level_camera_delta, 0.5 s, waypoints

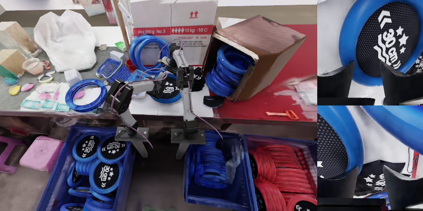R 118 811 821, -5 97 24, 40 -20 90, 55. L -25 804 598, -10 85 52, 49 -42 77, 56. Camera 866, -3 85 52, 100 4 0

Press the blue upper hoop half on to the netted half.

R534444464504501496506 L501477498501501499501
